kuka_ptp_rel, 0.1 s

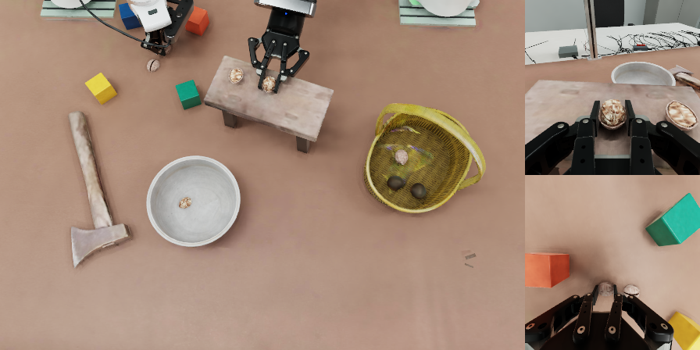R joints 34 7 17 -166 -24 172 4, 180 -247 18, 1 -1 -100, 94 -35 1, 35. L joints -101 17 37 -135 114 132 -155, 402 43 208, 93 -24 -29, -25 -97 0, 32. Camera 873 49 1033, -31 -2 -95, -3 100 -1

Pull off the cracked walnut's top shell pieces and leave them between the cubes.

R: PTP_REL {A1 -0.05, A2 -0.04, A3 0.06, A4 -0.05, A5 0.11, A6 0.00, A7 -0.13}
R: GRIP(0.5)
L: GRIP(0.0)
